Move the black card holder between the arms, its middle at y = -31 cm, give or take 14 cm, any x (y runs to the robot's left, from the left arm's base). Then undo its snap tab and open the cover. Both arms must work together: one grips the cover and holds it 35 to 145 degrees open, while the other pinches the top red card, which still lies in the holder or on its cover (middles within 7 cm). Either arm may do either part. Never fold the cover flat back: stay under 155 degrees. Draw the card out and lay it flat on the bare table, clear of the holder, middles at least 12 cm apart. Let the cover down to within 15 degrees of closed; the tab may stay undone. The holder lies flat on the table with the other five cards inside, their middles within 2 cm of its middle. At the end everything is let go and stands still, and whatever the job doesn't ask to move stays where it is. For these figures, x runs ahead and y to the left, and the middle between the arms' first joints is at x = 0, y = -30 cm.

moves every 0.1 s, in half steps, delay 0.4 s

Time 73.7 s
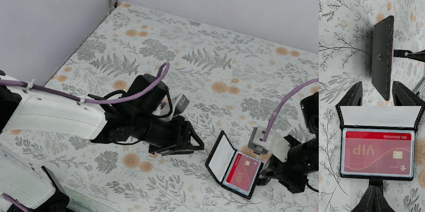C552 R556666331459590518541501591000 L522660345581559502558422477032

R498502521498506495500
R503506516498508495500
R507508515498508495500
R507510515498506495500
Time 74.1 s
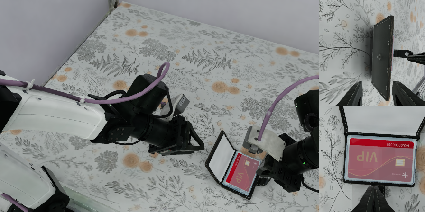C552 R554664332459589518541500591000 L522660345581559502558422477032

R506510513498506495500
R506510513498506495500
R506510513496506495500
R506510513496506495500
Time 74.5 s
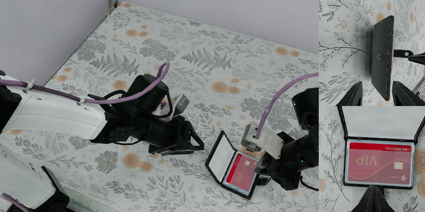C552 R554664333460590519541500591000 L522660345581559502558422477032

R506510513496504495500
R506510513498504495500
R506510513498504495500
R506510513498504495500
R506510513498504495500
R506510513498504495500
R506510513498504495500
R506510513498504495500
R506510513498504495500
R505508511496504495500
R504504509
R502502505
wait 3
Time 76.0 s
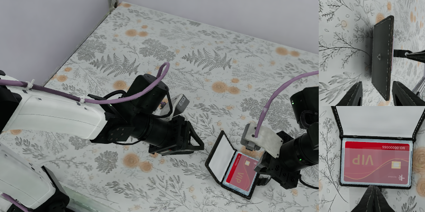C552 R554665334461590518543500591000 L522660345581559502558422477032

hold
R489510505495506489500 L499492513508510512509
R478518510490508478500 L497484528512518523509
R476524511488508473500 L509476525517518534510
R486528508485506472500 L522470514522512539500
R503526503488508479500 L524488494520506546500
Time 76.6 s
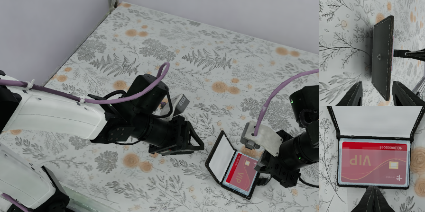C552 R554665335463591518543500590000 L522661345580560502558422476034

R511522500493506485500 L521504484520502550500
R509512496497504493500 L516522497514498542500
R505506496 L509530511510494528500
R503504497 L503528516508492518500
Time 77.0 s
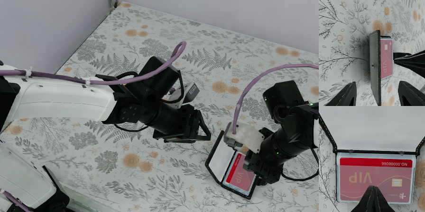C552 R549669337474596513544500590000 L526655347572569501565433464043

R503504497 L507522516507494510495
R502504495 L515512513506496504495
R502504495 L518510512505496502500
R502504495 L523508512506496499500
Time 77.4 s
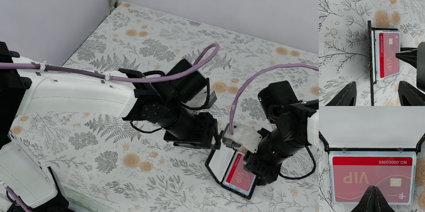C552 R550670337476596513546500589000 L529659345561579503574445461043

R502504495 L525506513506496499493
R502504495 L525508513505496498493
R502504495 L524506514505496498495
R502504495 L521500513505496498495
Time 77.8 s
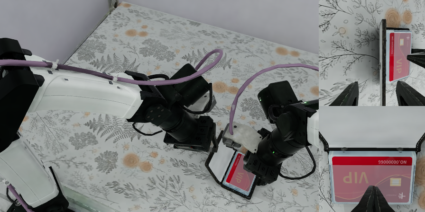C552 R550670337476596513546500589000 L529662345559581503575447460038

R500504496 L517496510505496498495
R500504496 L515494509504496498500
R500504496 L513494510504494498500
R500504496 L511494510504494500500
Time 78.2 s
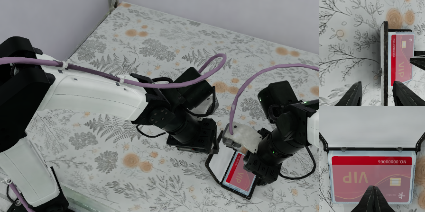C552 R550670337477596513546499589000 L530663346559581504575447460031

R500504496 L511494510504494500500
R500504496 L513494510504496500500
R500504496 L513494510
R503504497 L513494510
R503504497 L513494510
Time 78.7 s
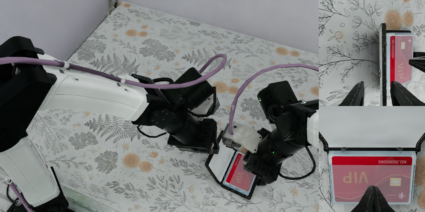C552 R550670337477596513546499589000 L531663346559581504575447460028

R503504497 L513494510
R503504497 L513492510
R503504497 L510490509
R501504497 L508490507
L503496503
L503496501
